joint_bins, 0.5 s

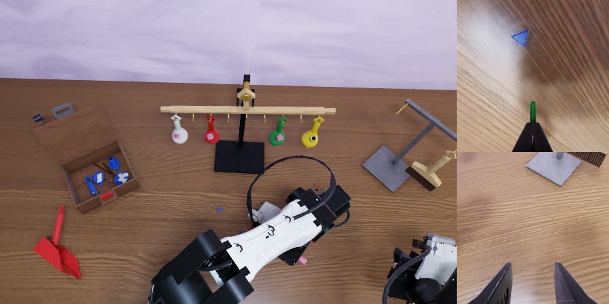R joints -19 25 28 -43 -6 -4, 203 -300 183, 76 -15 -63, -20 -98 -1, 29. L joints -55 128 98 -62 1 -106, 244 -91 54, -2 1 -100, 79 -62 -2, 3. Camera 66 59 849, 47 -1 -88, 1 -100 2

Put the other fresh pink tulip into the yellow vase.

144 123 125 129 135 135 97 135 117 114 138 134 133 0
